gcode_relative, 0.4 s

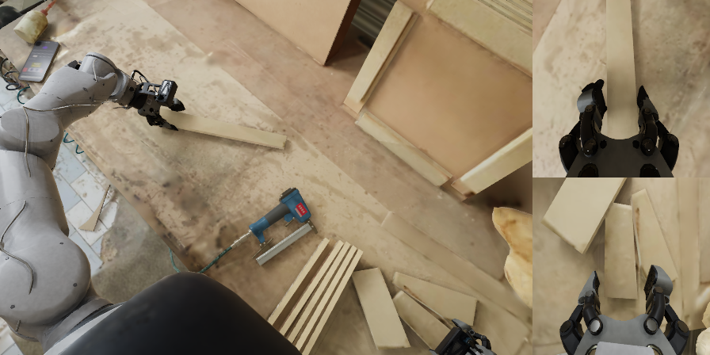R 414 -375 55, 14 56 -82, 99 -4 15, 83. L 403 540 34, 39 -59 -71, -88 -47 -9, 53. Camera 205 4 915, 25 22 -94, 66 -75 0

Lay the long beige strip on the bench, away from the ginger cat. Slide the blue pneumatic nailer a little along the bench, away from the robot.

T1 G91 G1 X-0.5 Y1.0 Z-26.4 A0.5 B0.1 C0.4 S83.9
T2 G91 G1 X0.1 Y0.0 Z-12.6 A0.0 B0.0 C0.0 S12.3
